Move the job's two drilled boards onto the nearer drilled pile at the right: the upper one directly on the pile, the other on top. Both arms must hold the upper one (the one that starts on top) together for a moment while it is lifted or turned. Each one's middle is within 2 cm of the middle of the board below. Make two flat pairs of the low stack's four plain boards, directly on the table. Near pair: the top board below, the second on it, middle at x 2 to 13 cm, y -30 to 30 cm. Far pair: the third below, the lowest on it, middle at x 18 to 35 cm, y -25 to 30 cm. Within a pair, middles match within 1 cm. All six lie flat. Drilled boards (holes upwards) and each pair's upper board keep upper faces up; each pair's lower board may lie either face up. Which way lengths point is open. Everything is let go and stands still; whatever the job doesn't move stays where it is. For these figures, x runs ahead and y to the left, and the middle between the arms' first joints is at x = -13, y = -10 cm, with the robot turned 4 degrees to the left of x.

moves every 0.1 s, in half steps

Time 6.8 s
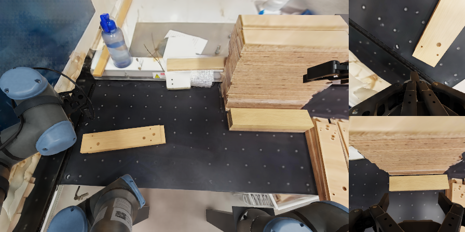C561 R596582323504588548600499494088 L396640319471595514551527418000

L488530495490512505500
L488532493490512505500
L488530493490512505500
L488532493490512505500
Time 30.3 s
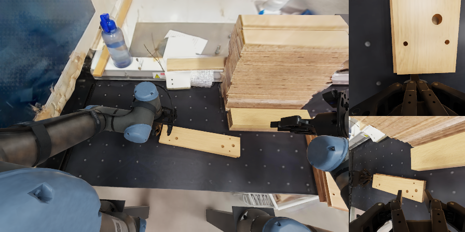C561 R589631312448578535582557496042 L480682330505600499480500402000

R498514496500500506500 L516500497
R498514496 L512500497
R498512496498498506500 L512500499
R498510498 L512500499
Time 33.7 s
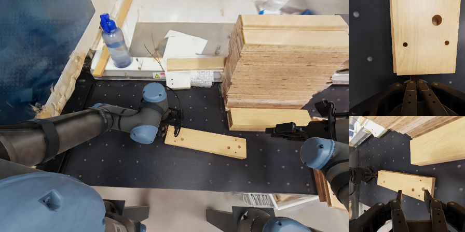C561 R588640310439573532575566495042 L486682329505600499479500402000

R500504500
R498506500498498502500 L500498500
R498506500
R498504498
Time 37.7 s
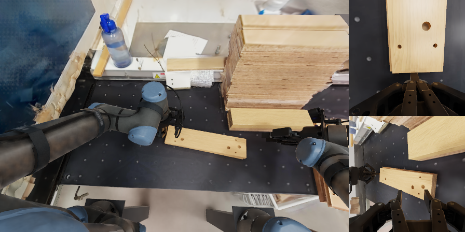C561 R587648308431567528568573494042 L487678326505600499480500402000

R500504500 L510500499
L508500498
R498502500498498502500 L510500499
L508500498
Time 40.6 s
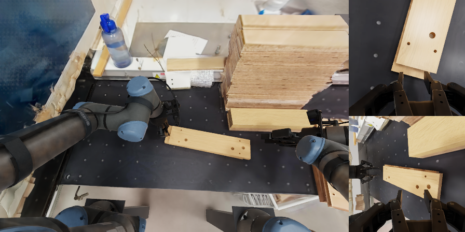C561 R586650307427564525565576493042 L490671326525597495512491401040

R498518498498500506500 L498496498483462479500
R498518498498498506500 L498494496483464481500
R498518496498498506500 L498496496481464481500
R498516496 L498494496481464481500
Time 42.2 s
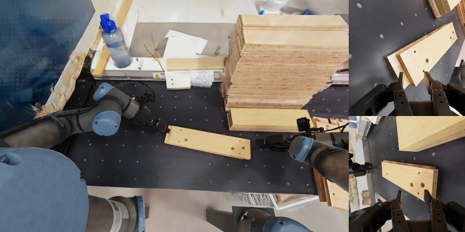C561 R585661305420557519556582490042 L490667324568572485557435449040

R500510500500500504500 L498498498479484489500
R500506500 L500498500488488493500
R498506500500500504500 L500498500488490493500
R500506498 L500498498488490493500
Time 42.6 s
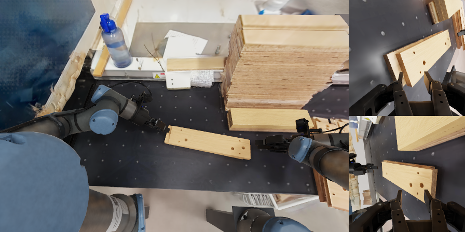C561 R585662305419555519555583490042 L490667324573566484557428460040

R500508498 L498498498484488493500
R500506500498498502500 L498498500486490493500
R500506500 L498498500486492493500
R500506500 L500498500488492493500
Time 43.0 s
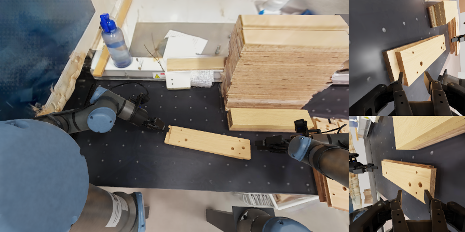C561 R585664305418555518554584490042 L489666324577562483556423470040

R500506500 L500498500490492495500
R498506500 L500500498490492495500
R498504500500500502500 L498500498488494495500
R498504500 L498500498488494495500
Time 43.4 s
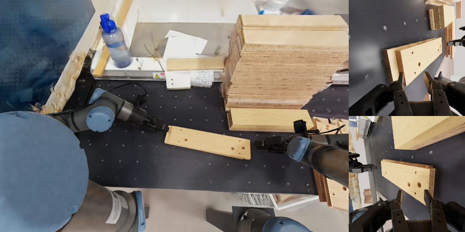C561 R585665305418554518553584490042 L489666324579558483555419477040

R500504500 L500498500488494495500
R500504500500500502500 L500498500490494495500
R500504500 L500498500490494495500
R500506500 L498498500490492495500
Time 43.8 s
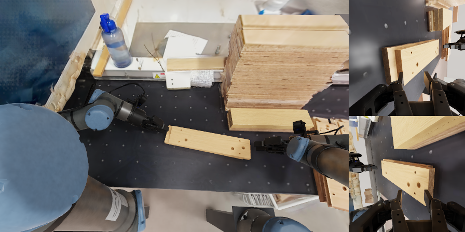C561 R584666305417554518552584490042 L489666324582555482553417485040

R500506500498500502500 L498498500490492495500
L498500500492496496500
hold
hold
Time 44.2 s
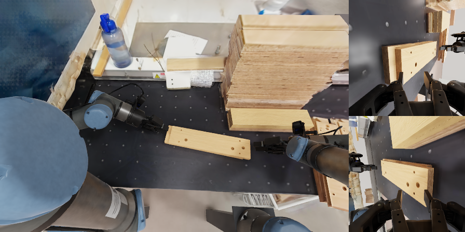C561 R584666305417553517552585489042 L489666324583553482551415489040

hold
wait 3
R500512500 L500510500
R498524500 L500520502
R498520500 L500518500
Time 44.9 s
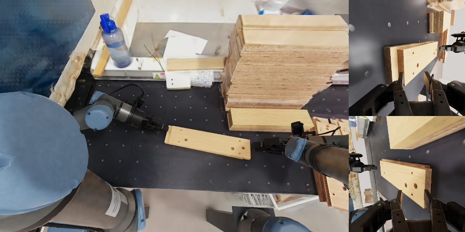C561 R584669305417553517552585489042 L489668324583553482551415489040

R498520500 L500516500
R498520500 L500516500
R498522500 L500518500
R496518500 L500518500
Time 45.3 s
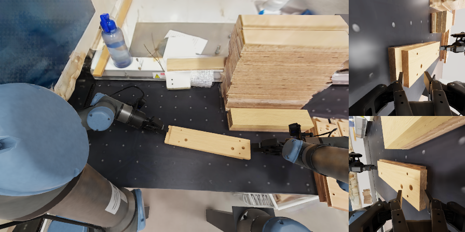C561 R584672305417553517552585489042 L489670325583553482551415489040

R496518500 L500516500
R496520500 L500518500
R498514498 L502512500
R496512500 L502512500
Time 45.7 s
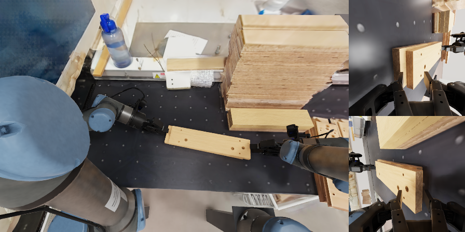C561 R584675305417553517552585489042 L489673325583553482551415489040

R492512500 L502512500
R490514501 L502514498
R490512499 L502512498
R494508500 L502508498
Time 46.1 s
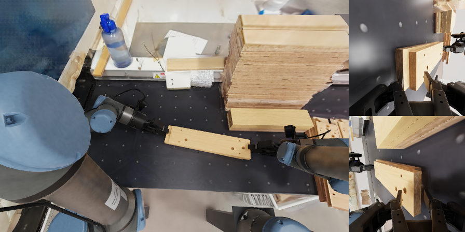C561 R583677305417553517552585489042 L489675325583553482551415489040

R492506500 L502508498
R492502502 L502506498
R490502501 L502506498
R492502502 L502504498
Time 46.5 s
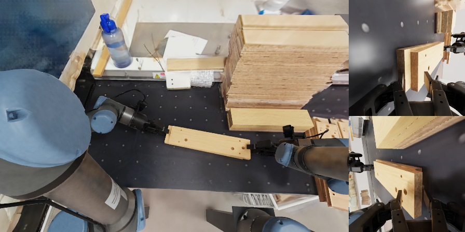C561 R581677306417553517552585489042 L489676325583553482551415489040

R492502500 L502506498
R492502500 L504506498
R492502500 L502504498
R492502502 L502504496
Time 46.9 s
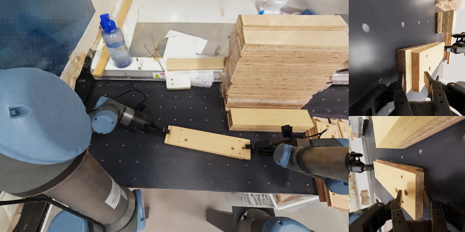C561 R580678306417553517552585489042 L490677325583553482551415489040

R494502500 L502504496
R496502500 L502504498
R496502500
R494500500 L502502498
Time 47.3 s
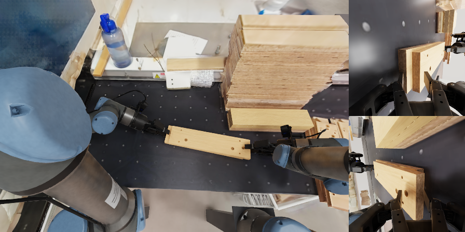C561 R580678306417553517552585489042 L490677325583553482551415489040

R492500500 L502504498
R492500500 L502504498
R494502502 L502504498
R494502502
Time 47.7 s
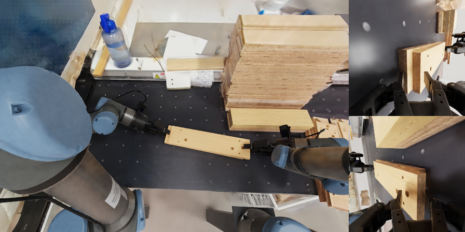C561 R579678306417553517552585489042 L490678325583553482551415489040

R494502500 L502504498
R496500500
hold
hold
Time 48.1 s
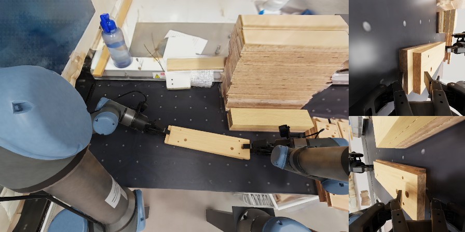C561 R578678306417553517552585489042 L490678325583553482551415489040

hold
R498490500500500500492
R498482500500500500492
R498480500502500500493
R494484502
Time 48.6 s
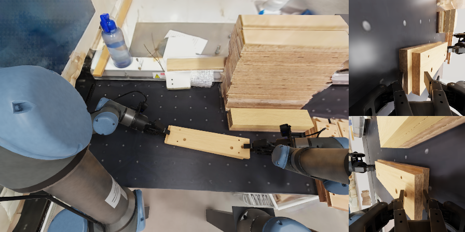C561 R578676306417553517552585489035 L490678325583552482551415489040

R490488501
R488486503
R492490502
R490494501
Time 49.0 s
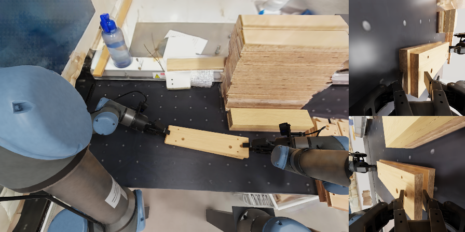C561 R576674307417553518552585489035 L490678324583552482551415489040

R488498501
R486500503
R488500501
R490500501
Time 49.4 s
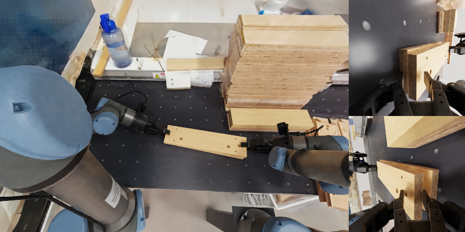C561 R574674307417553518552585489035 L490678324583552482551415489040

R490500501
R492500502
R492500500
R492500500
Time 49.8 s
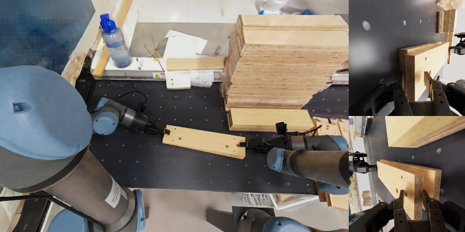C561 R573674307417553518552585489035 L490678324583552482551415489040

R492500502
R496500502
R496500500
R496500500
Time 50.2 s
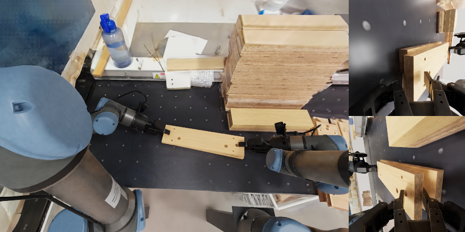C561 R572674307417553518552585489035 L490678324583552482551415489040

R494500500
R494500502
R494500502
R494500502
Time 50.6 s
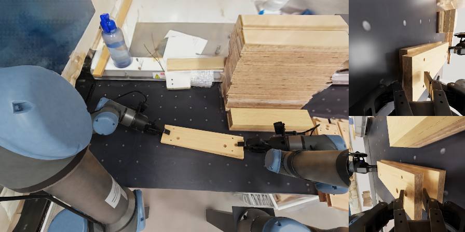C561 R571674308417553518552585489035 L490678324583552482551415489040

R494500500
R494500500
R494500500
R496500500
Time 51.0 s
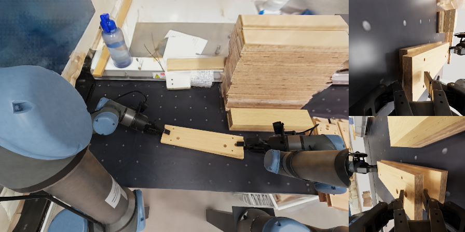C561 R570674308417553518552585489035 L490678325583553482551415489040

hold
hold
hold
L498498500500500502460
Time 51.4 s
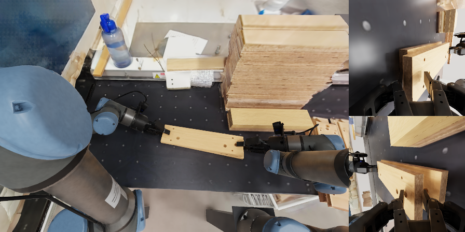C561 R570674308417553518552585489035 L490678324583553482551415489039

L496496502500500502460
R498498500 L496490502502500500461
R500494500 L498488502502500500468
R500494500 L498486502502500500468
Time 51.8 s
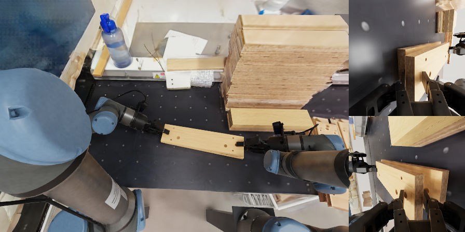C561 R569673308417553518552585489035 L490677325583553482552415489032

R500494500 L500488500500500500468
R500494502 L498490500
R500494502 L500490502
R500494500 L498490504
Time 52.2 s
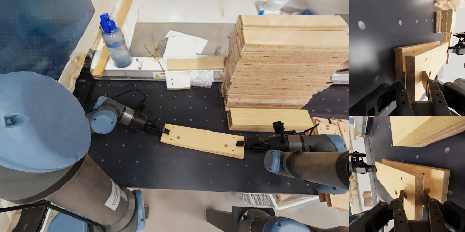C561 R569672308417553518552585489035 L490675324583553482552415489032

R502496500 L500490504
R502496502 L500490504
R502496502 L500492502
R500496502 L498494502
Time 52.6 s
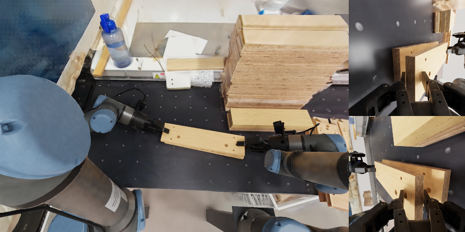C561 R569672308417553518552585489035 L490674324583553482552415489031

R500496500 L498494502
L498494502
R500496500 L500494502
L500494502
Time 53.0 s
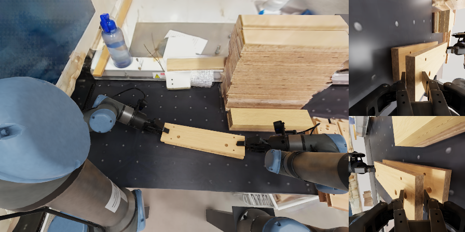C561 R569671308417553518552585489035 L490673324583553482552415489031

R500496500 L500492502
R500496500 L500492502
R500496500 L500492502
R500496500 L500494502
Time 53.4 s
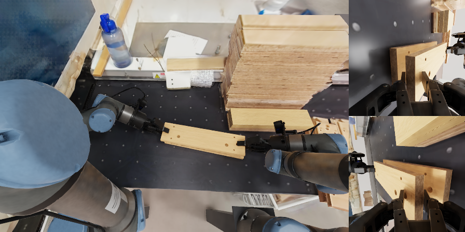C561 R569671308417553518552585489035 L490672324583553482552415489031

L498494502
L498496502
L498498502
L500498504
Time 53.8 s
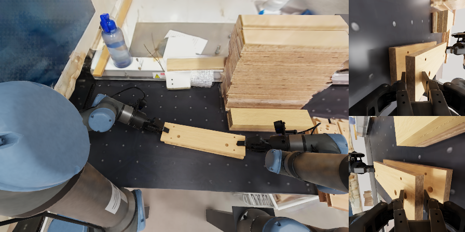C561 R569671308417553518552585489035 L490671324583553482551415490031

hold
hold
hold
hold
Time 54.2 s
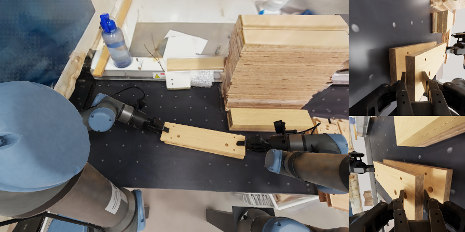C561 R569671308417553518552585489035 L490671325583553482552415489031

R512498499500500500465 L510498499
R522496497500500500465 L522498495
R532496496500500500467 L532496494
R530496496500500500467 L532496492
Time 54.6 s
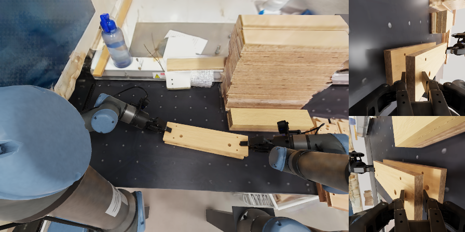C561 R573670307417553517552585489033 L493671324583553482552415489031

R520498497500500500468 L522498493
R520498495 L525498491
R524498495 L526498491
R532496494 L537496490
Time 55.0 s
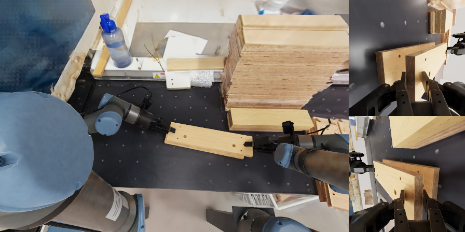C561 R578669306417553517552585489033 L498670324583553483552415489031

R532496494 L535496490
R532496494 L535496490
R532496494 L535496490
R532496494 L535496490
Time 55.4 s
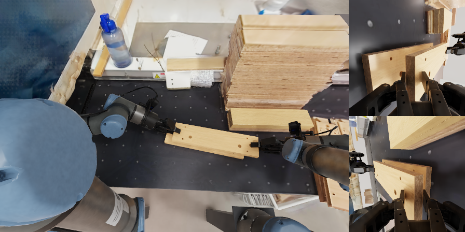C561 R583669305417553517552585489033 L504669322583553483552415489031

R530496494 L535496490
R530498494 L533496490
R532498494 L535496490
R532498494 L535498488
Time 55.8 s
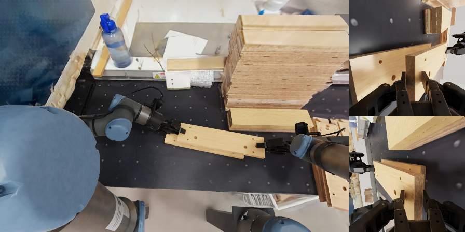C561 R589668304417553518552585489033 L509668321583553483552415489031

R532498494 L535498490
R530498494 L533498490
R532498494 L535496490
R532498492 L535498490
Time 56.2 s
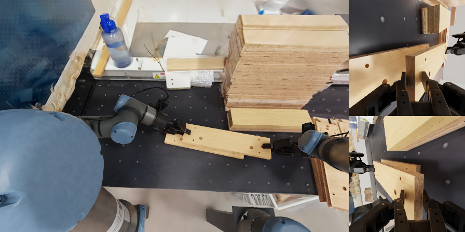C561 R595667303417553518552585489033 L515668320583553483552415489031

R530498492 L535498488
R530498492 L533498490
R530498494 L533496490
R532498494 L535496490
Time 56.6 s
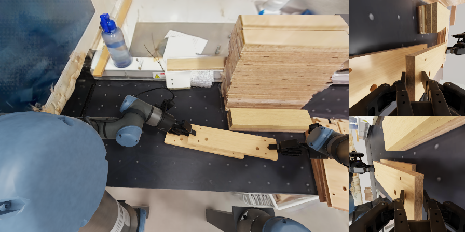C561 R601666302417553518552585489033 L521667319583553483552415489031

R530498494 L535496490
R530498494 L535498490
R530498494 L535498490
R532498494 L535496490
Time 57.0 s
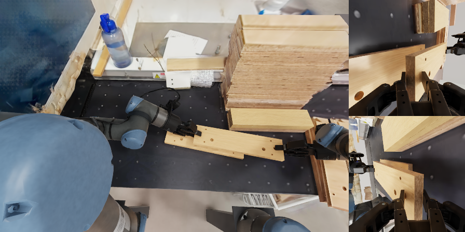C561 R607666301417553518552585489033 L527666318583553483552415489031

R530498494 L535496490
R530498494 L534496492
R530498492 L534496492
R530498492 L534496492
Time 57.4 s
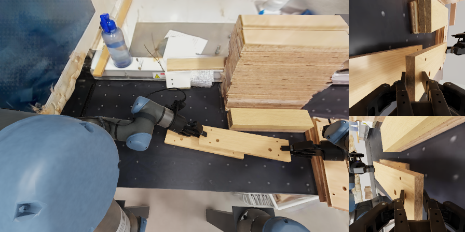C561 R612665300417553518552585489033 L532666317583553483552415489031

R530498492 L533496490
R530498494 L532496492
R530498492 L532496492
R530498494 L534498492
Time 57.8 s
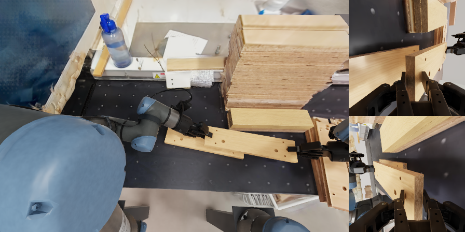C561 R617664299417553518552585489033 L537665316583553483552415489031

R530498492 L534498492
R530500494 L534498492
R530500492 L533498490
R530500492 L533498490
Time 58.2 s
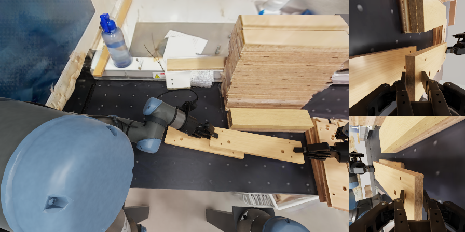C561 R623664298417553518552585489033 L543664315583553483552415489031

R530500492 L533496490
R530500494 L534498492
R530500494 L534498492
R530500492 L534500492
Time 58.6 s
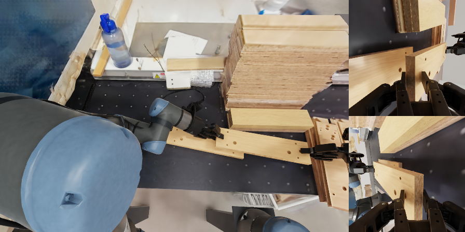C561 R629663297417553518552585489033 L549664314583553483552415489031

R528500492 L532498492
R530502492 L532500492
R530502492 L534500492
R530502492 L535500490
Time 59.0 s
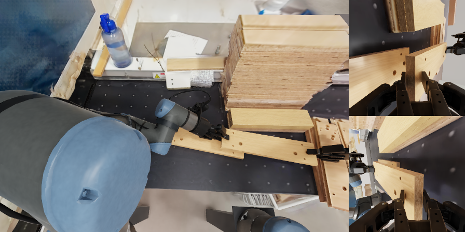C561 R636663296417553518552585489033 L556664312583553483552415489031

R530500492 L532498492
R528502492 L533498490
R530502492 L534500492
R530502492 L534500492500500502490
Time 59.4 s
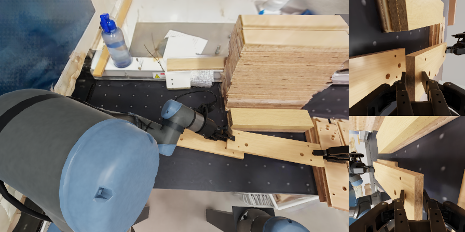C561 R641663295417553518552585489033 L561663311583553483552415489031

R530502494 L534500492
R528502492 L533500490
R528502492 L533502490
R530500492 L535500490
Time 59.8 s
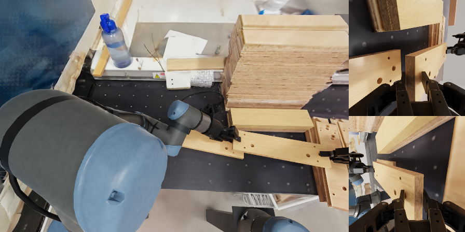C561 R646663294417553518552585489033 L566663310583554483553416489031

R530502494 L534500492
R530502494 L535500490
R528502492 L533500490
R530502492 L533500490
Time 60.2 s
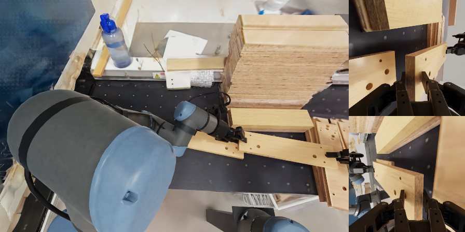C561 R653662292417553518552585489033 L573663309583554483553416489031

R528502492 L533500490
R530502494 L535502490
R530502494 L535502490
R530502494 L534502492
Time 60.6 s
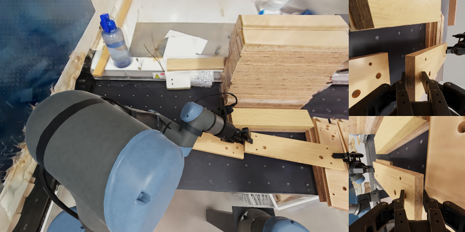C561 R659662291417553518552585489033 L579663308583554483553416489031

R528502492 L533500490
R528502492 L533500490
R528502492 L533502490
R530502494 L535502490
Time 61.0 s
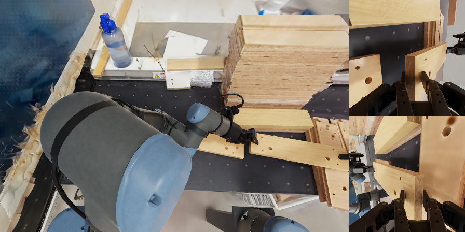C561 R664662290417553518552585489033 L584663307583554483553416489031

R530502492 L535502490
R530504492 L535502490
R528504492 L533502490
R528504494 L533502490
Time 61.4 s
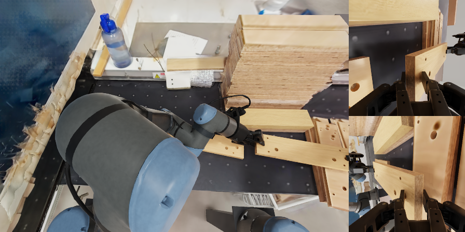C561 R670662289417553518552585489033 L590663306583554483553416489031

R528502494 L533500490
R530502494 L535500490
R530502492 L535500490
R530504492 L535502490
